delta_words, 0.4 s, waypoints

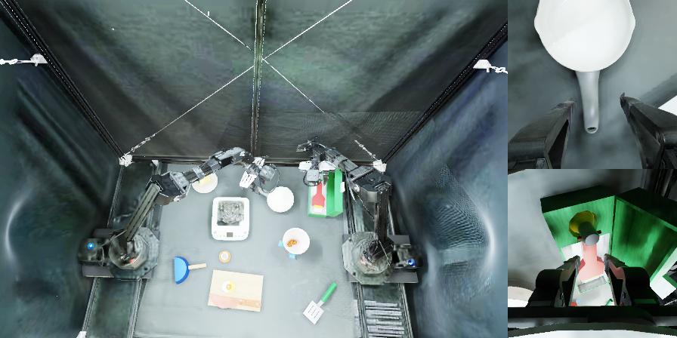R 321 1207 514, 24 86 -46, 92 -35 -18, 31. L 60 1199 487, 43 85 -30, -49 -6 -87, 44. Camera 1263, 2 90 43, 100 -3 0

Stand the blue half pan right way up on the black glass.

R right 0 tipaway 0 open 1 L left 36 up 33 near 157 tipnear 3 ccw 11 tipleft 18 open 1
